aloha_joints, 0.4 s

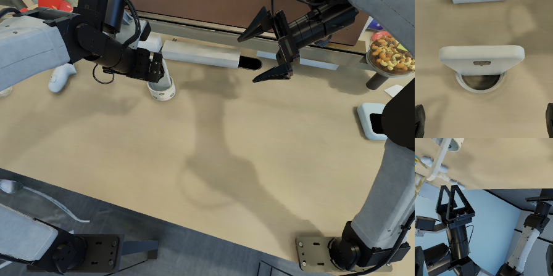R joints 8 123 117 -82 -61 68, 394 -104 229, -11 87 -48, -88 -31 -36, 97. L joints -18 102 83 -38 0 -3, 436 165 158, 52 -17 -84, -27 -96 2, 97. Camera 31 -13 562, 44 2 -90, 0 -100 -2
[-0.321, 1.778, 1.444, -0.656, -0.007, -0.051, 0.99, 0.142, 2.142, 2.044, -1.430, -1.064, 1.195, 0.99]

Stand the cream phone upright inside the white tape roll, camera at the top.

[-0.320, 1.741, 1.423, -0.666, -0.019, -0.053, 1.00, 0.142, 2.142, 2.044, -1.430, -1.064, 1.195, 1.00]
